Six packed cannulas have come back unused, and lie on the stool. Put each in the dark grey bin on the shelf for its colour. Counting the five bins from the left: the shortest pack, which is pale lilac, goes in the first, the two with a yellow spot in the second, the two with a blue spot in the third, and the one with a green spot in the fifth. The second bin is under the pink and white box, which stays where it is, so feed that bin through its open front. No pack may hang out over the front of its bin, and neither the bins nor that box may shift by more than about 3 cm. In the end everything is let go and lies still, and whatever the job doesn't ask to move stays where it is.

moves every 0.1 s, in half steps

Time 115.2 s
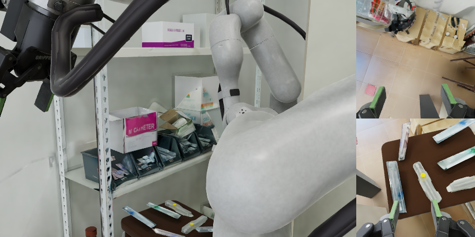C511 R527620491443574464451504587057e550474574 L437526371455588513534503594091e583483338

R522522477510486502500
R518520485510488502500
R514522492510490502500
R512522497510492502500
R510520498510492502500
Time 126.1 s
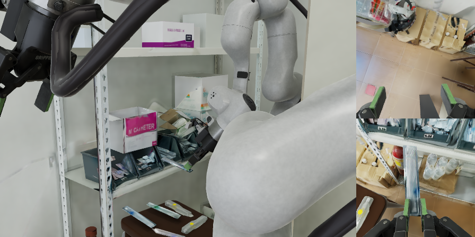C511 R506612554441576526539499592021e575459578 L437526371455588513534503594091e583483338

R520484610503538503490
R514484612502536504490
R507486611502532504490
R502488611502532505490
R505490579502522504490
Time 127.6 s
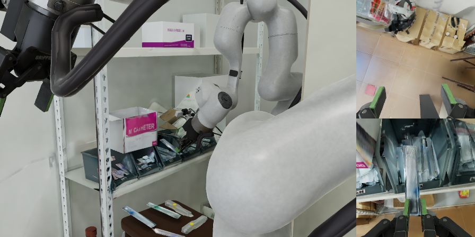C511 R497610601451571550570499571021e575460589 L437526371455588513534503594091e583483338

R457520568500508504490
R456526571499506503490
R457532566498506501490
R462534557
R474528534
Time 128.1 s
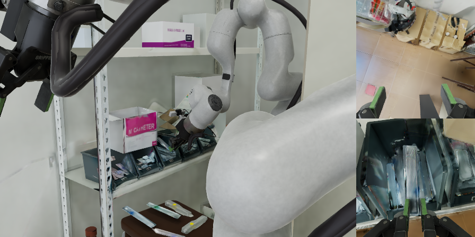C511 R490612614452570553574500568021e570464600 L437526371455588513534503594091e583483338

R478528523500500500490
R481526520e482530557
R482524517e486530557
R483522516500500500490
R483520512
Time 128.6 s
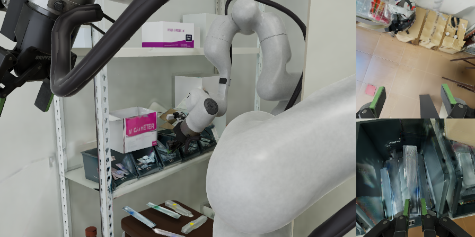C511 R487617619452570554575500567021e566469609 L437526371455588513534503594091e583483338

R485514505
R486512502
R486512502e496522539
R488512503e499524542
R490510502
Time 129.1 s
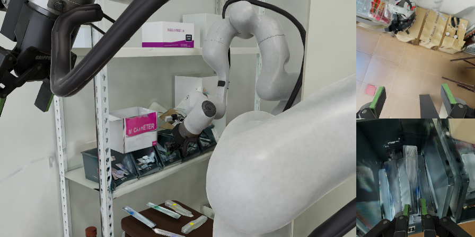C511 R485619621452569554575500567021e565472614 L437526371455588513534503594091e583483338

R493508499
R492504497
R493500494
R493496494501498502514e508510523
R496496495501500502513e509510524
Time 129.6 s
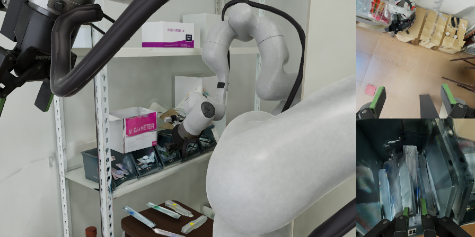C511 R484620621452569554574500567024e565474618 L437526371455588513534503594091e583483338

R501500497500500500513
R506504499500500500507
R506504499
R504500498
R504498498
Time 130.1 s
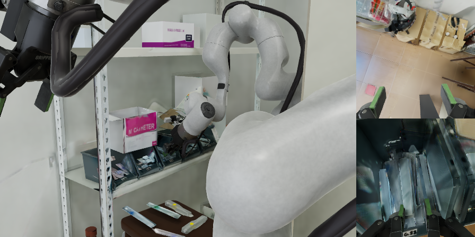C511 R484621621452570553574500567034e566476621 L437526371455588513534503594091e583483338

R504496498
R504496500
R503496501
R501496502
R501496502
R501496502
R501496502
R501496502
R501496502
R501496502
hold
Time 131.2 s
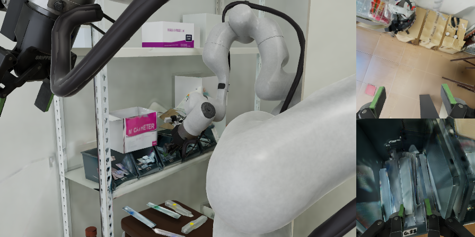C511 R484621621452569553574500567034e566476621 L437526371455588513534503594091e583483338

hold
hold
hold
hold
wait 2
R512480483
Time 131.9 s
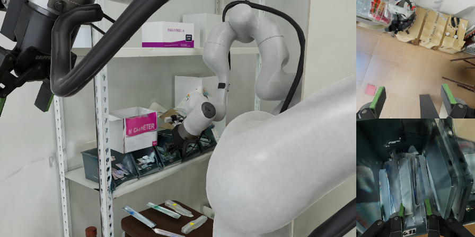C511 R484620621452569554574500567034e567474619 L437526371455588513534503594091e583483338

R524458471
R541436441
R554420420500500500500
R550438411503496501506
R539462412505494502506
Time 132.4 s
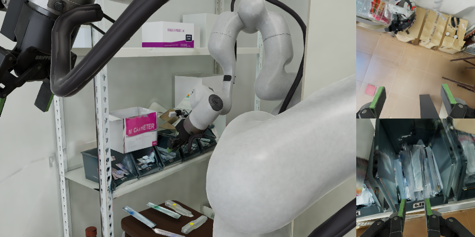C511 R489612609450570551573502568034e571466609 L437526371455588513534503594091e583483338

R530486416505494502505e501482453
R516498438e493500490
R508504435502498499500
R503508426500498500500
R504512408498496501500
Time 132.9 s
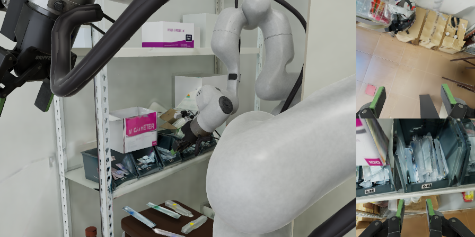C511 R494610594447568551569500572040e571464601 L437526371455588513534503594091e583483338

R501512420
R502512418497498499508e459530530
R503510415497498497508e457532531
R506510403497496497507
R505510419
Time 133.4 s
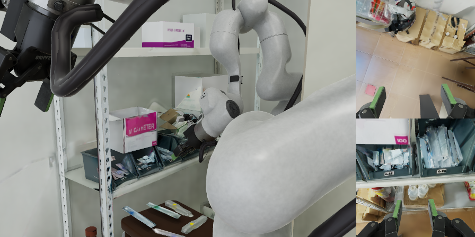C511 R496611579444567548566501575048e566466601 L437526371455588513534503594091e583483338

R506510416497498497500
R504508412497498497500
R503508400497498497500e438544513
R498506415e443542520
R499510412496498495506
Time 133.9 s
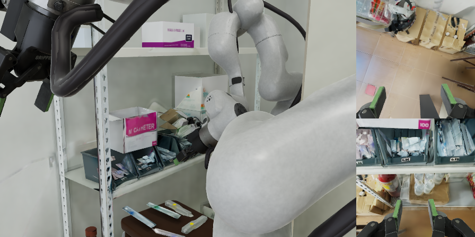C511 R498611566441566546562501578048e560469600 L437526371455588513534503594091e583483338

R502516409495498494506
R504520399494498492500
R502518418497500493500
R504522417497502493500
R506528416498502492500e424562488
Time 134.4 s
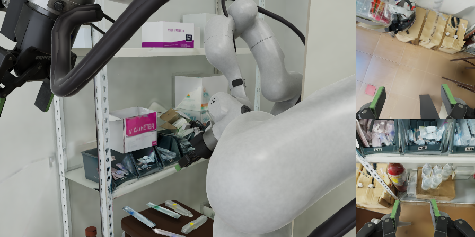C511 R499611550438566542558502581054e552474597 L437526371455588513534503594091e583483338

R509532405498500490500e418570480
R509534423498502490500
R513540422497504488500
R514544421499504487500
R516546411499504489500
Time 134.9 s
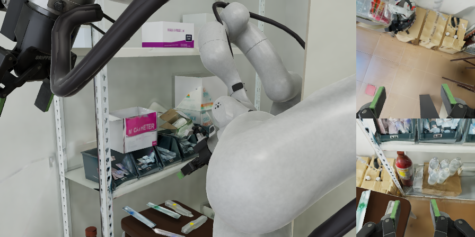C511 R501613535437567539555503583054e543481591 L437526371455588513534503594091e583483338

R513542428499504489500
R517544426499504489500
R519548425501506488500e438578456
R521550420502506490500e439584449
R519548432501506488500
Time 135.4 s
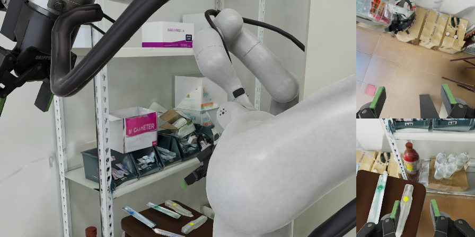C511 R504616521436568537553504585054e536488583 L437526371455588513534503594091e583483338

R521550440503506488500
R519550450503506488500
R516546458504508489500
R515544465504508489500
R514540469505508491500e468562473
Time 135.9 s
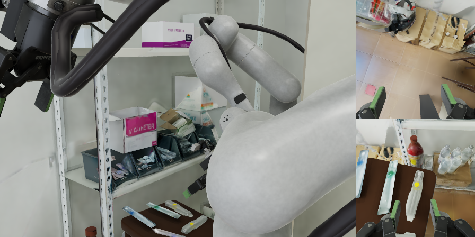C511 R506619512437569536553504585054e532495577 L437526371455588513534503594091e583483338

R513538476505506491500e469560481
R513538481504506489500
R511536482504506489500
R511534480505504491500
R510532478505504491500
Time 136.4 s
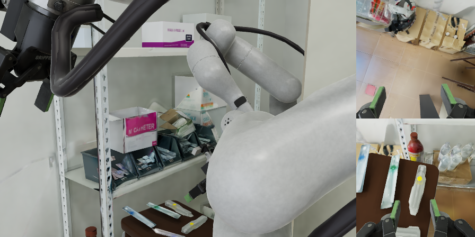C511 R507621508438570536554503584054e529499575 L437526371455588513534503594091e583483338

R510530482506504493500e475554489
R506528489506504493500e477550493
R506528493505504491500
R506528493503502492500
R504524494503502492500
